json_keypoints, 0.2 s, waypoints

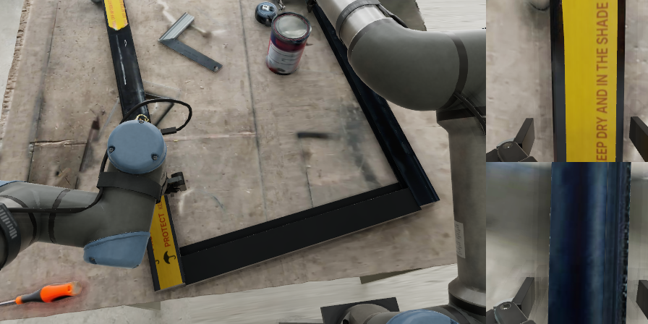R 913 -404 10, 22 4 -97, 16 -99 -1, 87. L 341 117 24, 12 11 -99, 17 -98 -9, 87. Camera 79 -2 744, 41 -12 -90, -12 -99 7
{"right": {"points": [887.2, -409.7, 127.1, 904.6, -351.5, 10.5, 922.2, -457.5, 9.7]}, "left": {"points": [326.7, 104.0, 142.5, 350.2, 64.5, 19.3, 332.0, 169.7, 28.8]}}

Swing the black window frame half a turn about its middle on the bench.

{"right": {"points": [887.1, -409.7, 126.7, 907.9, -371.1, 10.0, 919.0, -437.8, 9.5]}, "left": {"points": [327.0, 105.4, 143.6, 350.4, 65.8, 20.5, 332.3, 171.0, 29.8]}}
